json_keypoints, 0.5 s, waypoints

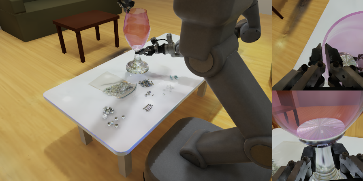R 491 -156 168, 88 42 -23, 43 -90 0, 28. L 550 -136 413, 44 -54 -71, -88 -42 -22, 8. Camera -296 766 734, 53 -61 -59, -76 -65 -1
{"right": {"points": [386.3, -206.5, 195.6, 481.0, -134.0, 168.3, 501.9, -177.3, 168.2]}, "left": {"points": [496.3, -70.4, 498.3, 537.4, -141.6, 409.7, 561.9, -129.8, 416.0]}}

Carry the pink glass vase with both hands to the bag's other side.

{"right": {"points": [393.2, -209.2, 229.7, 495.2, -149.9, 205.9, 503.8, -168.0, 205.9]}, "left": {"points": [500.8, -75.2, 533.7, 547.4, -146.4, 448.5, 564.9, -137.9, 453.3]}}
